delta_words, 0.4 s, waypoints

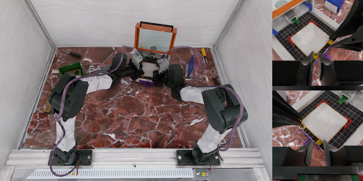R 114 768 544, -51 41 75, 83 1 56, 27. L 43 740 562, 79 35 51, 54 1 -84, 9. Camera 857, 1 86 51, 100 -1 0

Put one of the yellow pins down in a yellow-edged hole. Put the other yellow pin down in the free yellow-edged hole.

R left 1 up 45 away 4 tipaway 6 tipleft 2 open 1 L down 17 tipnear 2 tipleft 1 close 9
